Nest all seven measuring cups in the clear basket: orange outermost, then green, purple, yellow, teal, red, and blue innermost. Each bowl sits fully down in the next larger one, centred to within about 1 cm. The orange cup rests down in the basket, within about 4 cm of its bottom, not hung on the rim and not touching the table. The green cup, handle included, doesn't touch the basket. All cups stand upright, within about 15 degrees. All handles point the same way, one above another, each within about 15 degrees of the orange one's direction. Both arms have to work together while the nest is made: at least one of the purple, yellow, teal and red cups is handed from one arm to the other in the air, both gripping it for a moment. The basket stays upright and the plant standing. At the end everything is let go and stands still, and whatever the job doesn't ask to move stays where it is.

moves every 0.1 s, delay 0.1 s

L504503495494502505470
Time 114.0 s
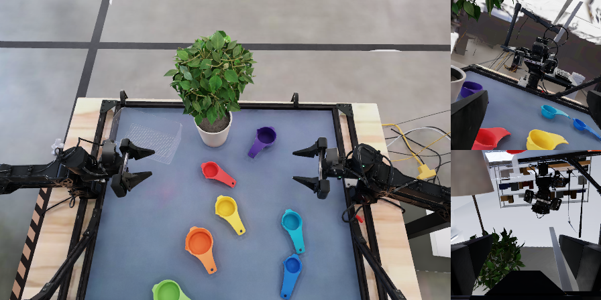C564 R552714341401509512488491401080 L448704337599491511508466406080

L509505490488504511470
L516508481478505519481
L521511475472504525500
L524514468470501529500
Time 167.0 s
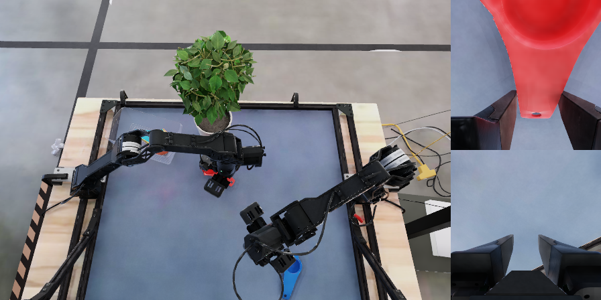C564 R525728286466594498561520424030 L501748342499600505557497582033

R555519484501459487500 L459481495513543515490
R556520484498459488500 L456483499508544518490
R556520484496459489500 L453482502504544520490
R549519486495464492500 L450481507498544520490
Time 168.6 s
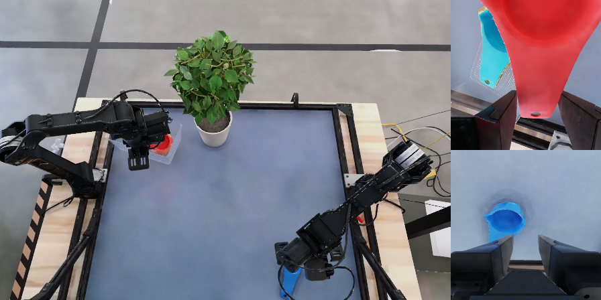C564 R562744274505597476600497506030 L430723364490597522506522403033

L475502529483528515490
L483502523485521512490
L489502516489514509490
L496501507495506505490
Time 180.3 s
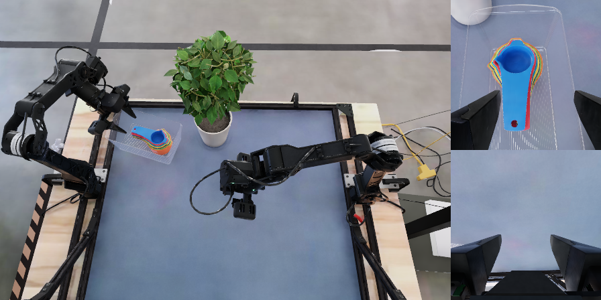C564 R508721320464593502493499400059 L422720378558578477465498407059

hold
hold
hold
hold
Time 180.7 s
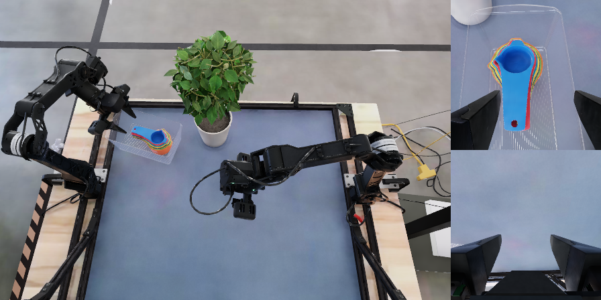C564 R508721320464593502493499400059 L422720378558578477465498407059

hold
hold
hold
hold
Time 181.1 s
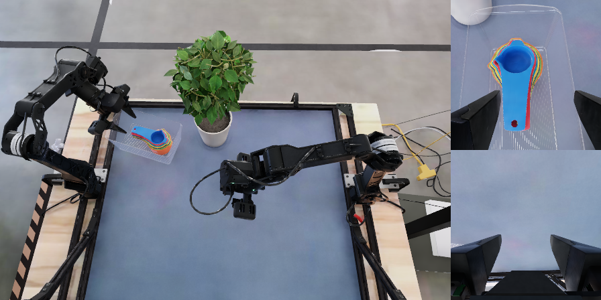C564 R508721320464593502493499400059 L422720378558578477465498407059

done
